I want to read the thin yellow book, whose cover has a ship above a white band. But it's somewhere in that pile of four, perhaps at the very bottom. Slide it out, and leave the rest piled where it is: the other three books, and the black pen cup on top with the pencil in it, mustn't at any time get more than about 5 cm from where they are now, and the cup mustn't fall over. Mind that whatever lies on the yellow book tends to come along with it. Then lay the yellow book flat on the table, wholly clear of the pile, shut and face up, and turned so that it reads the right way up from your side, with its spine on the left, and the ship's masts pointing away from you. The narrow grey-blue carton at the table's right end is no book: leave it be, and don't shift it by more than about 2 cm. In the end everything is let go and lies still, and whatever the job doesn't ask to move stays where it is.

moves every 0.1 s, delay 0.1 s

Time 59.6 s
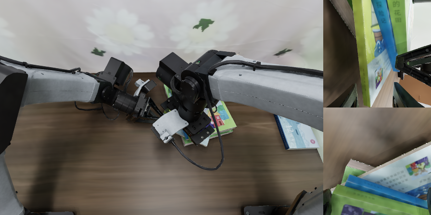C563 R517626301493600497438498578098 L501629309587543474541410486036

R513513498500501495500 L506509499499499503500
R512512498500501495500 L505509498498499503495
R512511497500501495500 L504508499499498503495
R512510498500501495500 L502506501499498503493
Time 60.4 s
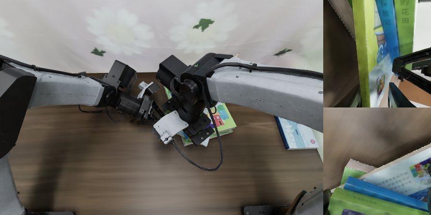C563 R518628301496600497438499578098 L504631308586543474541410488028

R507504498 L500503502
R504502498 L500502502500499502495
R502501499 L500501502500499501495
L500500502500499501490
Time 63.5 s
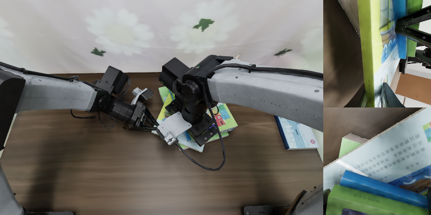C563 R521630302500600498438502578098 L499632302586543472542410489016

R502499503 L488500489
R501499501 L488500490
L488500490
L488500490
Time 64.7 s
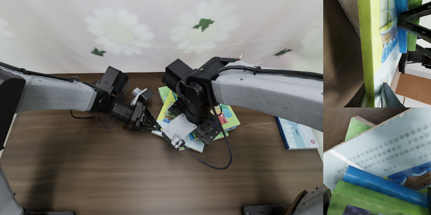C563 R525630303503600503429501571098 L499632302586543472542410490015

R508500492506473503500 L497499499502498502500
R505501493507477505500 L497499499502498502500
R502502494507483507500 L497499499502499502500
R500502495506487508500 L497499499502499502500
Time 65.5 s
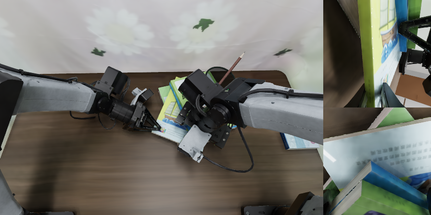C563 R529632302493598516415485550099 L499632302586544474543410490015

R500508488497495502500
R501509487495495501500
R502510486495495501500
R502509486495495501500
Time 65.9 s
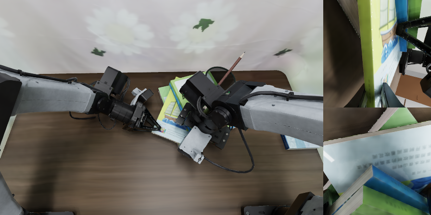C563 R529633302492598516414484549099 L499631302586544474543410489015

R502509486495496500500
R502509486495496500500
R502509486495496500500
R501509487495496501500
R501509487495496501500
R502509486495496500500
R502509487496496500500
R504512484495496501500 L498500498501500500490
R505514481494496501500 L496500496
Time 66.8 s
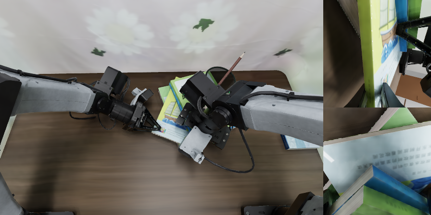C563 R529633302491598517414484549099 L499631302586544474543410489015

R505514481494496501500 L493499492
R505515483493497500500 L490500488
R505515483493497499500 L487500485
R505515484493498499500 L486501485
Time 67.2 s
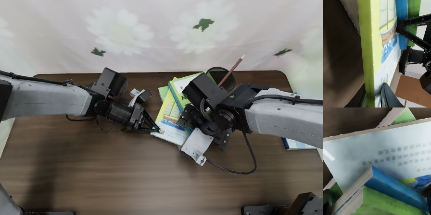C563 R529632301489598517414482547099 L497630300586545475544411490015

R505515485493498499500 L487502486501502499490
R505515485493498499500 L490503489502503498490
R506515486494499498500 L490503489502503498490
R507515486494499498500 L490504488502503498490
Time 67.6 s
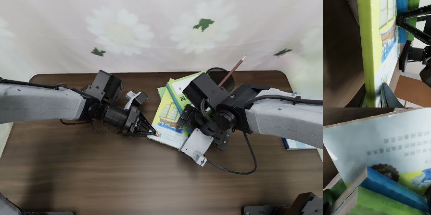C563 R528632301487598516413481546098 L495630298586545476544411490015

R507515487494499497500 L489504487502503498490
R507515487494499497500 L489504487502503498490
R507515488495499497500 L490504487502504499490
R507515489495500497500 L492505489502504499490
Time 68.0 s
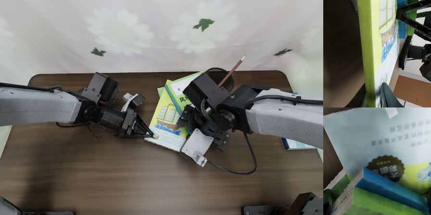C563 R528632300486598515413481546098 L493629296586545476544411491014

R507515488495500497500 L493505491502504498490
R508515488495500497500 L494505492502504498490
R508515488495500497500 L494505492502504498490
R508515488495500496500 L494505492502504498490
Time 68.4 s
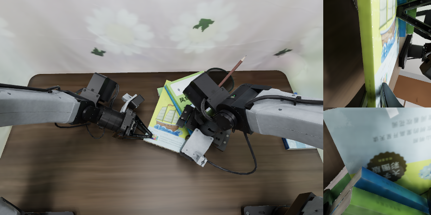C563 R528632300486598515413481546098 L493629295586545476544411491014

R508515488495500497500 L495505492502503498490
R508515488495500497500 L495505492502503499490
R508515488495500497500 L495505492502503499490
R508515488495499496500 L496505493502504499490
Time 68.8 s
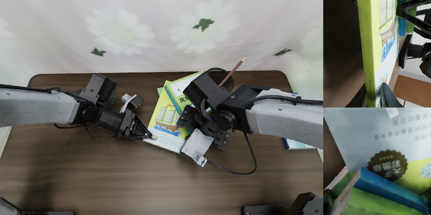C563 R528632300486598515413481546098 L492629295586545476544411491014

R508515488495499496500 L496506493502504499490
R508515489495499497500 L496507492501505496490
R508515491495499497500 L496509491499506493490
R508515491495499497500 L494509487499507493490
R508515492495499497500 L492510482499508493490
R508515492495499496500 L492508479499508494490
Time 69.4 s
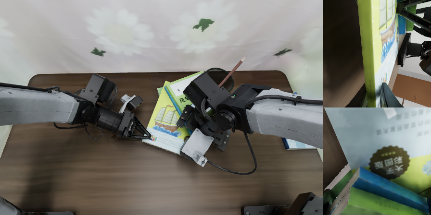C563 R528632300486598515413481546098 L492629294587543475542410491014

R508515492495500496500 L492508478500507495490
R508515492495500496500 L493508478500506495490
R508515493496500496500 L494508481501506496490
R508514493496500496500 L495506484502505496490
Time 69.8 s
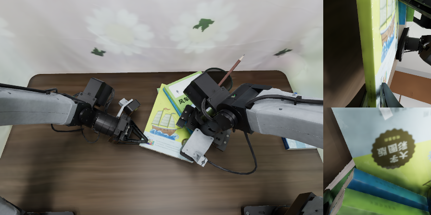C563 R528632300486598515413481546098 L490630291587540472540409493014

R508514493496500496500 L494505484502505497490
R508515493496500496500 L493505482502505497490
R508514493496500496500 L494504482503505497490
R508515493496500496500 L495505484503505498490
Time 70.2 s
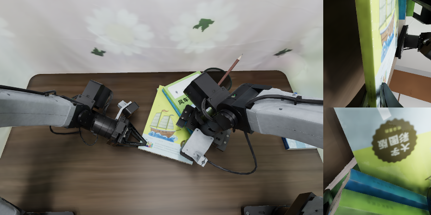C563 R528632300485598514413480546099 L489630289587539471539408493013

R508515493496500496500 L496505487503505498490
R508515493496500496500 L497505489503505498490
R509515493496500496500 L497505490503505498490
R509515492496500496500 L497505491503504498490
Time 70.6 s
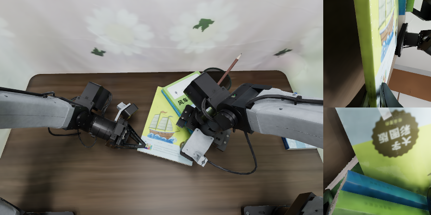C563 R528632300485598514413480546099 L488629288587539470538408493013

R509515492496500496500 L498505492503504498490
R509515492496499496500 L498505492503504498490
R509515492496499496500 L498506492503504498490
R504504496498499498500 L500504497500502499490
R499494499500498500500 L501502501497499500490
R495493503501500500500 L501502501497499500490
R491492506501501500500 L501502500496499500490
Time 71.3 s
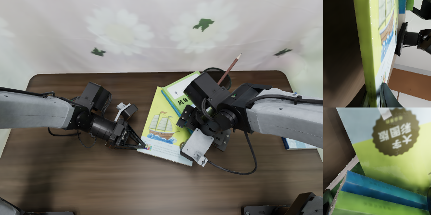C563 R528632300486598514413481546098 L488629288587538470538408493013

R486491511502505501500 L501502500497499500490
R482490515503509502500 L501502500497500500490
R481491516504513502500 L500502500497500500490
R481492518505515502500 L501502500497500500490
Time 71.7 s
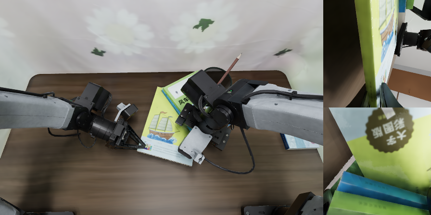C563 R528632301489599513416484552099 L488629288588538470538408494013

R485497513504512502500 L501502501
R489501508502508502500 L501502501
R490501505502504502500 L501502501
R491503502501502501500 L501502501
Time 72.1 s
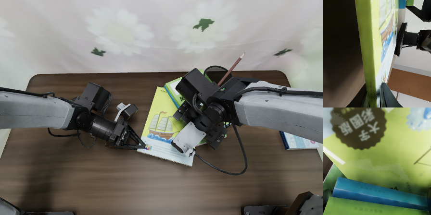C563 R526632303491598515422484561099 L488629288588538470538408494013

R492505500500501500500 L501502501
R493508498499500500500
R494509497498500500500
R495512495497499500500
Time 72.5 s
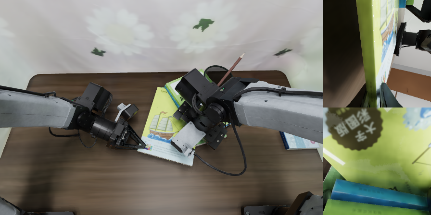C563 R526632303492598516424484562099 L488630288588537469537407495013

R495514493496499499500
R495514493496499499500
R495513494496499499500
R495513494496499499500
R495513494496499499500
R495513494497499500500
R495513494497499500500
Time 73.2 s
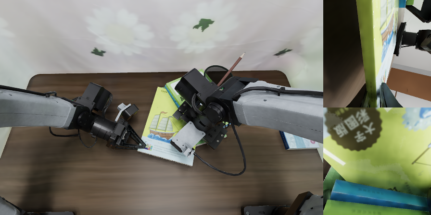C563 R526633303492598516424484563099 L488630288588537469537407495013

R495513493496499500500
R495513493496499500500
R497513495498499501500 L495499499
R499512496498499502500 L491498498500502501490
R500512496 L486498496500504500490
R499512495 L482499493500505499490
R500513495 L478502490500505498490
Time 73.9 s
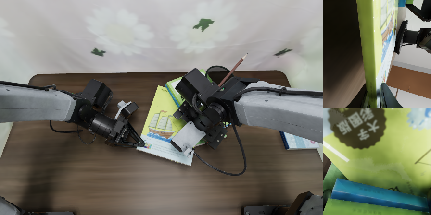C563 R526632304491598516424483563099 L487628289586539467539408494013

R500513495 L477503488500505498490
R500513495 L476504487501506498490
R501513495 L475505487501506498490
R501513495 L474506488501506499490
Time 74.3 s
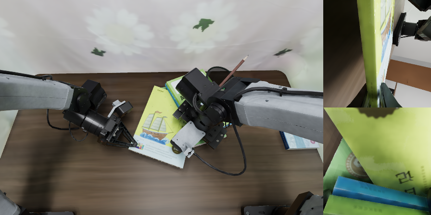C563 R526632304491598516424482563099 L481627288585536462537407494012

R501513495 L473506488502507500490
R501513495 L472507487503506501490
R501513495 L470508485503506502490
R502513495 L469508483503505503490
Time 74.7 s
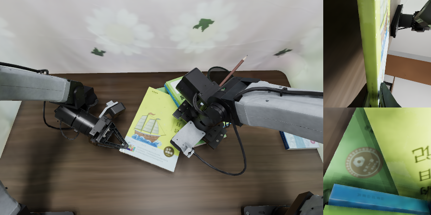C563 R526632304490598516424482563099 L475625286585533458534406494011

R502513495 L469509482503505503490
R502513494498498499500 L469509480503505503490
R501513494498498499500 L469509479503505504490
R501513494498498499500 L469509478503505504490
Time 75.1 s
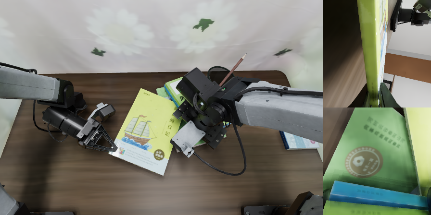C563 R526632304490598516424482563099 L468625284585532458533406494011

R501513494498498499500 L468507478503506503490
R501513494498498499500 L468503477502506502490
R501513494498498499500 L469499477502506500490
R501513494498498499500 L471495477502505497490
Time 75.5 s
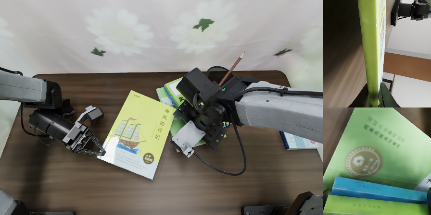C563 R526632304490598516424482563099 L461624281585532458532405493010

R502513494497498499500 L474493479501503496491
R501514494497498499500 L482495483502502496491
R501513494498498499500 L486495487502499495491
R501513494498498499500 L489494488501496495492
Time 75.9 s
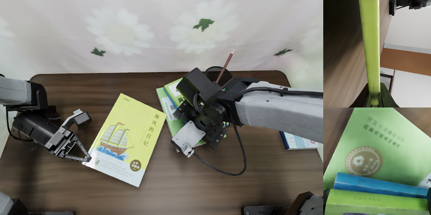C563 R526632304490598517425482563099 L453622276584530455530405491009

R501513494497498499500 L490493490500493495492
R501513494497498499500 L497491498504492493492
R501513494498498499500 L499491502506491492492
R501514494498498499500 L500491504507490492492
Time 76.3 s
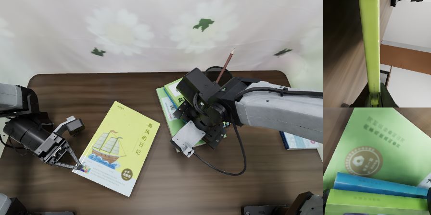C563 R526632304490598517425482563099 L448622271583529452531405496009

R501514494497498499500 L499491503507489492492
R501513494497498499500 L499491503507490493492
R501513494498498499500 L500491503507490493492
R501513494498498499500 L502491505507491494492
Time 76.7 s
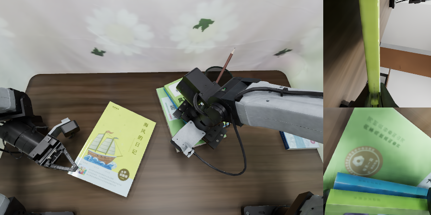C563 R526632304490598517425482563099 L445622270585528455530405498009

R501513494497498499500 L504491506507492494492
R501513494497498499500 L506491507508492494492
R501513494498498499500 L506491507508492494492
R501513494498498499500 L507491507508492494492
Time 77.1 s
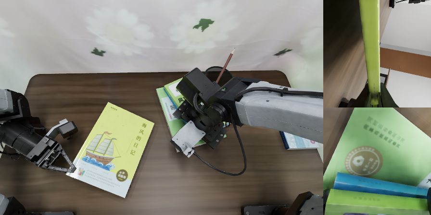C563 R526632304490598517425482563099 L445622270585528455530405498009

R501513494497498499500 L507491508508492494492
R501513494497498499500 L506492509507492494492
R501513494498498499500 L506493510506492495492
R501513494498498499500 L505495509504493496492
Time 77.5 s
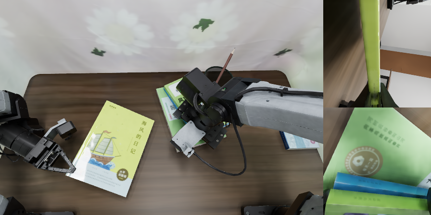C563 R526632304490598517425482563099 L445621270587527458528404495009

R501513494497498499500 L504497507502495498492
R501513494497498499500 L502498505501497499492
R501513494498498499500 L501499502
R501513494498498499500
